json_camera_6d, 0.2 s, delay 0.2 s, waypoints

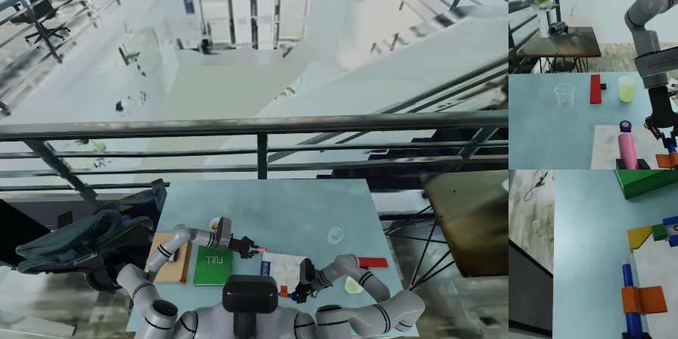R 177 550 1053, -51 66 54, 15 -55 82, 16. L 5 339 1025, 86 32 38, -2 79 -61, 18. Camera 1233, -3 -62 -78
{"right": {"position": [0.177, 0.550, 1.053], "rotation": [-0.846, -0.500, -0.186, 0.148, -0.555, 0.819], "gripper": 0.016}, "left": {"position": [0.005, 0.339, 1.025], "rotation": [0.501, -0.518, -0.693, -0.024, 0.792, -0.609], "gripper": 0.018}}

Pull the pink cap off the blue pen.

{"right": {"position": [0.177, 0.550, 1.050], "rotation": [-0.848, -0.496, -0.190, 0.144, -0.559, 0.817], "gripper": 0.026}, "left": {"position": [0.008, 0.351, 1.045], "rotation": [0.449, -0.544, -0.709, -0.023, 0.786, -0.618], "gripper": 0.000}}
